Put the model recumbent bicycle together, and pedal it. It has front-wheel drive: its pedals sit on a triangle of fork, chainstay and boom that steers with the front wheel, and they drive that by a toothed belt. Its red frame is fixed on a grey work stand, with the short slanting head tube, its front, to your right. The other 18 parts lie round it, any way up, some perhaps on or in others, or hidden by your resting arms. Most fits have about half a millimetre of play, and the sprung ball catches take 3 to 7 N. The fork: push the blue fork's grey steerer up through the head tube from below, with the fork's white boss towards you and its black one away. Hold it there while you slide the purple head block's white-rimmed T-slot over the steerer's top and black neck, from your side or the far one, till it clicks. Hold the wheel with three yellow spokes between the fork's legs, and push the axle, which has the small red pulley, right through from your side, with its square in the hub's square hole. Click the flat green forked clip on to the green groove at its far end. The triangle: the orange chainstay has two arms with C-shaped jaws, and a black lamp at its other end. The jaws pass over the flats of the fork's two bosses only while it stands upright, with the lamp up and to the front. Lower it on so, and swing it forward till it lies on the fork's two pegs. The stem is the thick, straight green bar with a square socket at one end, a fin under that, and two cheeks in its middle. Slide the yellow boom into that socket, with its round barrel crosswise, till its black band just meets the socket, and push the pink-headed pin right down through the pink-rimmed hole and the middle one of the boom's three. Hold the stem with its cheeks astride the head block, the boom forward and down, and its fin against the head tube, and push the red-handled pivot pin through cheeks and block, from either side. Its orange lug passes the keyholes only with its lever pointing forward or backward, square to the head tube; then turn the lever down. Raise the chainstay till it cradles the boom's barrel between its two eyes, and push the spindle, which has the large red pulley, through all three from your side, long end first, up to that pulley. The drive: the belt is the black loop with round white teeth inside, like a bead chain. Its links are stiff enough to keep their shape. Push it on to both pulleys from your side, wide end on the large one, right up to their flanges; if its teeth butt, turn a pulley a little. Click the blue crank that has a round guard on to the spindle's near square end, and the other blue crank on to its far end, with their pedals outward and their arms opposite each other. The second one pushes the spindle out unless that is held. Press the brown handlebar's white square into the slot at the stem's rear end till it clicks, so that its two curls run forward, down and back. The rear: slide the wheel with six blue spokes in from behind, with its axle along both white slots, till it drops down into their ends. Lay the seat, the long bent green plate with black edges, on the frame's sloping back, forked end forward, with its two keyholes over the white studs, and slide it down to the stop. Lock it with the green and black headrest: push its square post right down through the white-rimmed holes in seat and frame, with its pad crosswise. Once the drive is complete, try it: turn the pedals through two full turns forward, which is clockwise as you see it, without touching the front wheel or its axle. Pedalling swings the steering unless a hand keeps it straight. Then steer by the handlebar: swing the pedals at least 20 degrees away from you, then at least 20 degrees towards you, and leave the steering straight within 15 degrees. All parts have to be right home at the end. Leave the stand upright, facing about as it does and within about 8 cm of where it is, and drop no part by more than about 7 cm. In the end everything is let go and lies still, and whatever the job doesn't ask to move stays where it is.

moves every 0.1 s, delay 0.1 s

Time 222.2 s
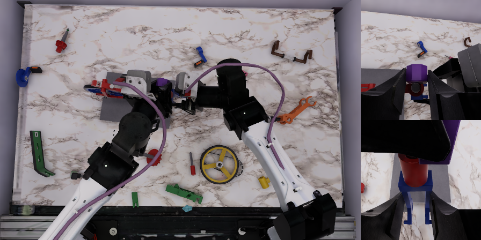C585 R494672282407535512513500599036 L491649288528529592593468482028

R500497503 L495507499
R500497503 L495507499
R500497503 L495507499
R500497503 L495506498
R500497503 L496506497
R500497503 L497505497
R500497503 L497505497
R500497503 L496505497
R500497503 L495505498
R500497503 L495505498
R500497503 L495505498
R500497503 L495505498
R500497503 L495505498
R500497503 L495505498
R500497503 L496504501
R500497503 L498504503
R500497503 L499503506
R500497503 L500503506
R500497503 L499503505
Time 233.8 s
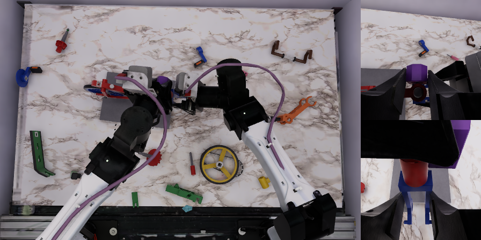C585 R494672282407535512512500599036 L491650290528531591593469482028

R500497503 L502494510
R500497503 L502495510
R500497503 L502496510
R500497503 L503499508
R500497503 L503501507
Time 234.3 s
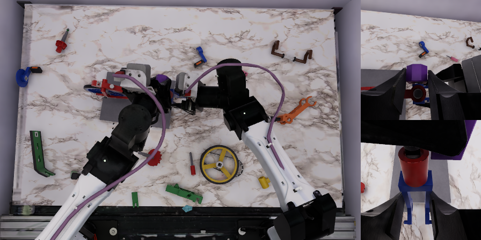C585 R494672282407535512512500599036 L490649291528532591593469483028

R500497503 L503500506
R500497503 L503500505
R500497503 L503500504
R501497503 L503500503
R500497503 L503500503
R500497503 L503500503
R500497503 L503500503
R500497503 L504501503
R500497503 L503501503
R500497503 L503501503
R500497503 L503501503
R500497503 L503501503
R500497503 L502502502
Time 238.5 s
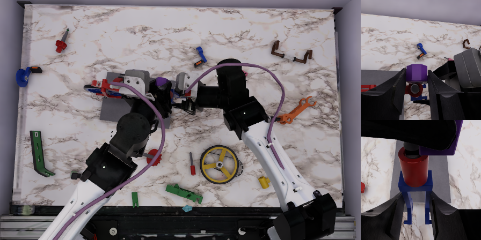C585 R494672282407535511512500599036 L491646288528527592593468481028

R500497503 L499514505496500502490
R500497503 L499512505497500502490
R500497503 L500512504497500502490
R500497504 L501512504497500502490
R500497503 L501510503497500502490
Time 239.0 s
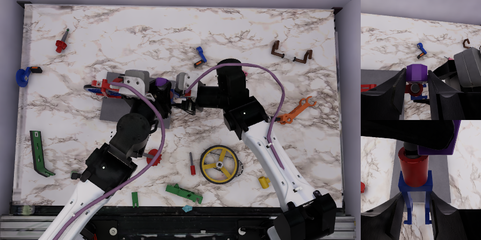C585 R494672282407535511512500599036 L490648289527529592593468482028

R500497504 L501506502
R500497503
R500497503
R500497503
R500497504
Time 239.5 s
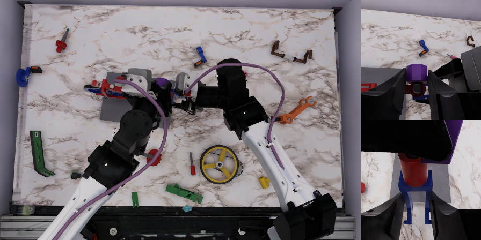C585 R494672282407535511512500599036 L491649289527531591594469483028

R500497503
R500497503
R500497504
R500497504 L500499499
R500497503 L500499498
R500497503 L500499496
R500497503 L499499495
R500497504 L499499494
R500497503 L499499493
R500497503 L498499492
R500497504 L497500492
R500497504 L496500493
R500497503 L496500493
R500497503 L496500493
R500497503 L497500493
R500497503 L496500493
R500497504 L497500493
R500497503 L498500494
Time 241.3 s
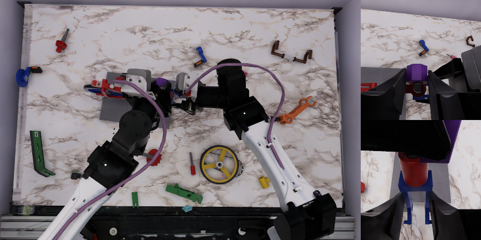C585 R494672282407535511512500599036 L490649288527530591593468483028

R500497504 L499500495
R500497504 L499500495
R500497503 L499500496
R500497503 L499500496
R500497504
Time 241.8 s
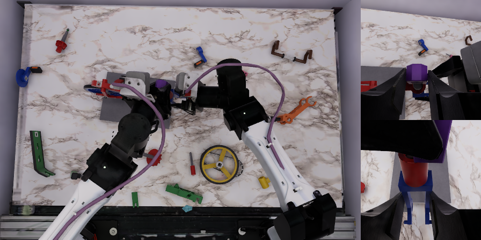C585 R494672282407535511512500599036 L490649287528531591593468482028

R500497503
R500497503 L499500502
R500497504
R500497504 L499500500
R500497504 L498500499
R500497503 L499502497
R500497503 L499503494499500501490
R500497503 L499505492
R500497504 L500506491498501501490
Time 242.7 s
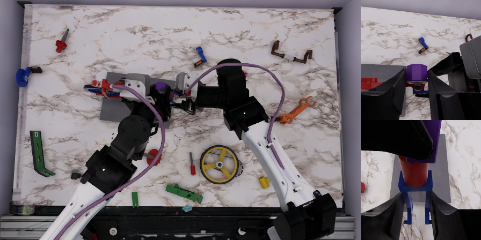C585 R494672282407535511512500599036 L490649286528531591593469482028

R500497503 L500507490498501502490
R500497503 L500509488496502502490
R500497503 L500509488496502502490
R500497504 L500509489496502502490
R500497504 L500509489496502502490
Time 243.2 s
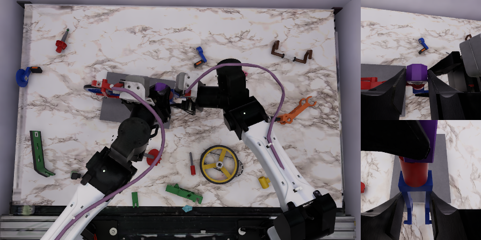C585 R494672282407535511512500599036 L490649286527530591593468482028

R500497503 L500509489496502502490
R500497503 L500509489496502503490
R500497503 L500509489496502503490
R500497504 L500509489496502503490
R500497504 L500509489496502503490
R500497503 L500509489496502503490
R500497503 L500509489496502503490
R500497503 L500509489496502503490
R500497503 L500509489496502503490
R500497504 L500510488495503503490
R500497504 L500511487495503503490
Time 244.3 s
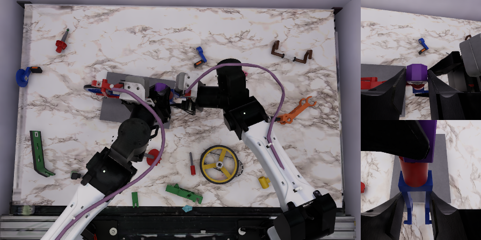C585 R494672282407535511512500599036 L490649286527530592593468483028

R500497504 L501512486495503503490
R500497503 L501513485494503503490
R500497504 L500513484494503504490
R500497503 L500513484494503504490
R500497503 L500514484494503504490
R500497504 L501513484494503504490
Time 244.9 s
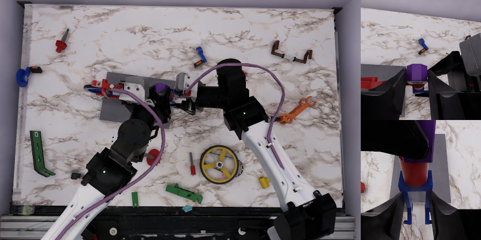C585 R494672282407535511512500599036 L490649285527529592593468483028

R500497504 L501513485494503504490
R500497503 L501513485494503504490
R500497503 L501513485494503504490
R500497504 L501513485494504503490
R500497504 L501513485494504503490
R500497504 L501513485493504503490
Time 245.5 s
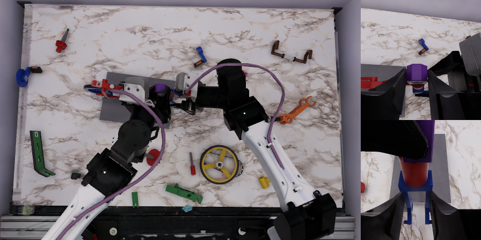C585 R494672282407535511512500599036 L490649285527529592593468483028

R500497503 L501512485493504504490
R500497503 L501513485493504504490
R500497504 L501513485491505504490
R500497504 L501514484489505505490
R500497504 L502515483488506505490
R500497504 L502516482487506505490
R500497505 L501516483490505505490
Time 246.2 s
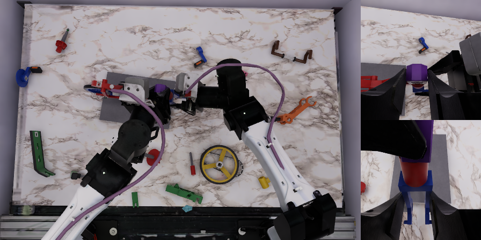C585 R494672281407535510511500599036 L490649285527531591593468483028

R501497506 L501516483493505504490
R501497506 L501516483491506504490
R501497506 L502517482489506505490
R501497506 L502517482490506505490
R501497506 L502517483491506505490
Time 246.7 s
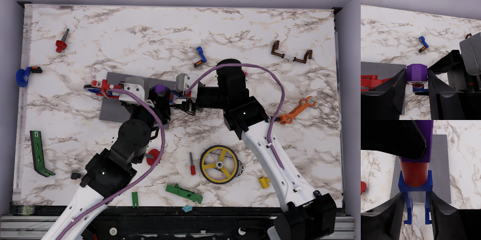C585 R494672281407535510511501599036 L490649284527531591593468483028

R501497506 L502516483491506505490
R501497506 L502516483491506505490
R501497506 L502516483491506505490
R501497506 L502516483491506505490
R501497507 L502516483491506505490
R501497506 L502516483491506505490
R501497506 L502516483491506505490
R501497506 L502516483491506505490
R503498511502503499490 L503517482492505505490
R505499516503504499490 L504517482492505505490
R506500518504505499490 L504517482492505505490
R507499520505506499490 L502519481490506505490
R508498523506506498490 L501520480488507506490
R508498523506506499490 L501521480488507506490
R508498524506507498490 L503520480489507505490
R509498526507507498490 L505519479491506505490
R509498526507507498490 L503521479489507506490
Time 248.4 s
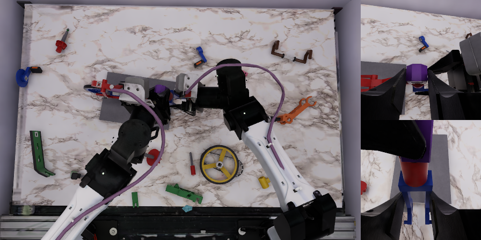C585 R494672281407535510511501599036 L490649284527532591593468484028

R509498526507507498490 L502522478487508506490
R509498525507507498490 L503522478488507506490
R509498525507507499490 L503521478489507506490
R508498525507507499490 L503521478489507506490
R508498525507507499490 L503521479489507506490
R508498525507507499490 L503521479489507506490
R508497525507507499490 L503521478489507506490
R508498525507507499490 L503521478489507506490
R508498525507507499490 L503521479489507506490
R508498525507507499490 L503521479489507506490
R508498525507507499490 L503521479489507506490
R508498525507507499490 L503521479491506505490
R508498525507507499490 L503521480494505505490
R508498525507507499490 L505521481496504504490
R508498525507507499490 L506520481498504504490
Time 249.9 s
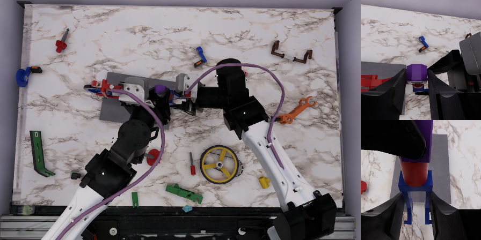C585 R494672281407535510511501599036 L489649284527530592593468483028

R508498525507507499490 L506518481497504505490
R508498525507507499490 L506517482496505505490
R508498525507507499490 L503518482492506506490
R508498525507507499490 L500519482489507506490
R508497525507507499490 L501522482488508506490
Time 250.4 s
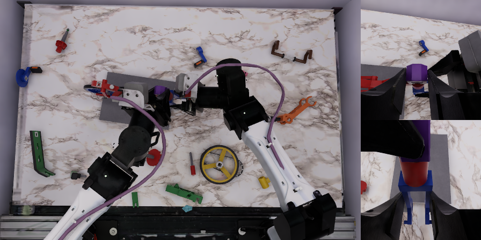C585 R494672281407535510511501599036 L489649284525526593593468484028

R508498525507507499490 L502524481487508506490
R508498525507507499490 L505522481489507506490
R508498525507507499490 L507521481492506506490
R508498525507507499490 L506521481490506506490
R508498525507507499490 L504521481489507506490
R508498525507507499490 L504521481489507506490
R508498525507507499490 L504521481489507506490
R508498525507507499490 L504521481489507506490
R508498525507507499490 L504521481489507506490
R508498525507507499490 L504521481489507506490
R508498525507507499490 L504521481489507506490
R508498525507507499490 L504521481489507506490
R508498525507507499490 L504521481489507506490
R508498525507507499490 L506519481490507506490
R508498525507507499490 L507517482491507506490
R508498525507507499490 L507517482491507506490
R508498525507507499490 L507517482491507506490
R508498525507507499490 L507517482491507506490
R508498525507507499490 L507517482491507506490
R508498525507507499490 L507517482491507506490
R508498525507507499490 L507517482491507506490
R508497525507507499490 L507517482491507506490
R508498525507507499490 L507517482491507506490
R508498525507507499490 L507517482491507506490
R508498525507507499490 L507517482491507506490
R508498525507507499490 L508517482491507506490
R508498525507507499490 L509517482492507507490
R508498525507507499490 L509517482492507507490
R508498525507507499490 L508517483492507507490
R508498525507507499490 L508517483492507507490
R508498525507507499490 L508517483492507507490
R508498525507507499490 L509517482492507507490
R508498525507507499490 L509517483492507507490
R508498525507507499490 L508517483492507507490
R508498525507507499490 L509517482492507507490
R508498525507507499490 L509517482492507507490
R508498525507507499490 L508517483492507507490
R505502513502504499490 L504512489495504504490
R503506503499502499490 L500508494497502502490
R502507501498501499490 L499507496498501502490
R503507501 L499508495497501502490
R503507501 L500508495497501502490
R503507501499501499518 L500508495497502502490
R503507502499501499518 L500508495497502502490
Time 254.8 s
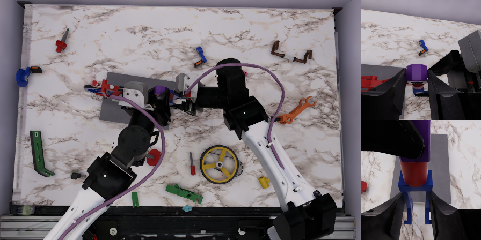C585 R494672281407535510510501599036 L489649284526526593593468483028

R503507501499501499518 L500508495497502502490
R511523502493507493500 L500508495497502502490
R520543505486511488500 L500508495497501502490
R521551507484512487500 L500508495497501502490
R520549506484512487500 L500508495497501502490
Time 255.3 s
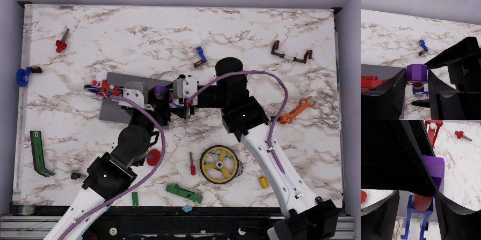C585 R489662279403524504501489599053 L489649284526526593593468483028

R523541505486511488500 L500508495497501502490
R525529505488510489500 L500508495497501502490
R520520504491507491500 L500508495497501502490
R518513502494505493500 L499508495497501502490
R515508500496504494500 L500508495497501502490
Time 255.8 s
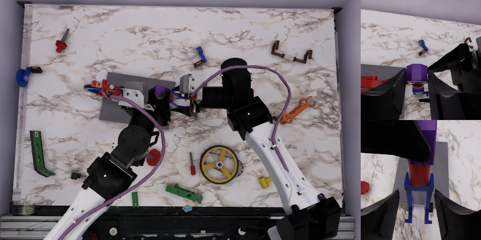C585 R496669280405531507507499600053 L489649284526526593593468483028

R514504500498503495500 L500508495497501502490
R515502500498503496500 L500508495497501502490
R515499500499502496500 L499508495497501502490
R514497498499502497500 L500508495497501502490
R513495497500501497500 L500508495497501502490
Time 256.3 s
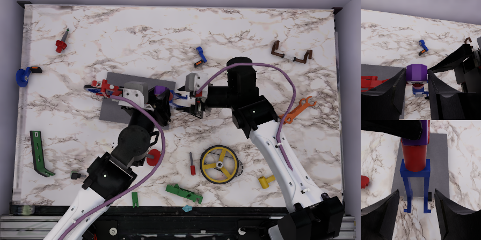C585 R500671281406533509509501600053 L489649284526526593593468483028

R510492496 L500508495497501502490
R507492495 L500508495497501502490
R505490495 L500508495497501502490
R503489495 L499508495497501502490
R503489496 L500508495497501502490
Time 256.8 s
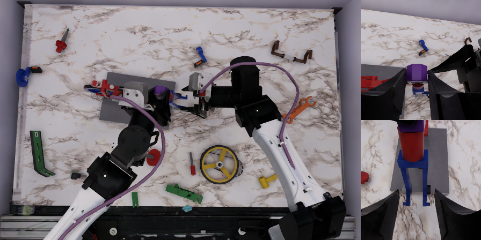C585 R502672281407535509510501600053 L489649284526526593593468483028

R503489496 L500508495497501502490
R503489496 L500508495497501502490
R503489497 L500508495497501502490
R502492499 L500508495497501502490
R501497501 L500508495497501502490
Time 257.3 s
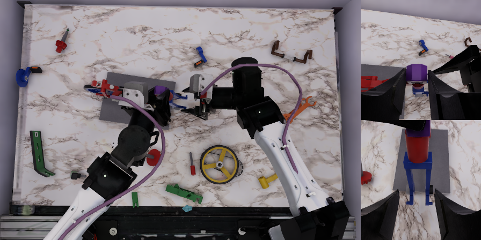C585 R503669279407535508509501600053 L489649284526526593593468483028

R500501503 L500508495497501502490
R500501503 L500508495497501502490
R500501504 L500508495497501502490
R500501504 L500508495497501502490
R500502503 L499508495497501502490
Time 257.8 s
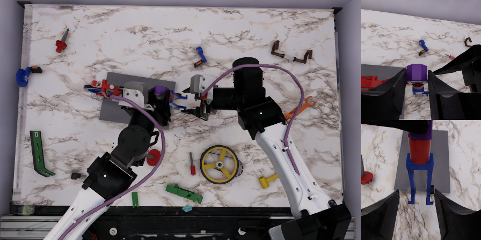C585 R503668279407535508509501600053 L489649284526526593593468483028

R500503502 L500508495497501502490
R500504502 L500508495497501502490
R500504502 L499508495497501502490
R500504502 L500508495497501502490
R500503501 L500508495497501502490
R500503501 L500508495497501502490
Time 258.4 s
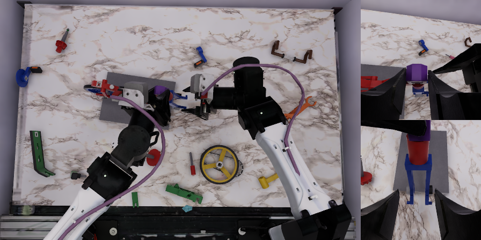C585 R503668279407535509510500600053 L489649284526526593593468483028

R500503501 L500508495497501502490
R499503501 L500508495497501502490
R499503501 L500508495497501502490
R499503501 L500508495497501502490
R499502500 L499508495497501502490
R499502500 L506508492497504501490
L512507488497507501490
L517506485497509500490
L523505482497512499490
L527503481497514498490
L530502479497515497490
L524505482496512498490
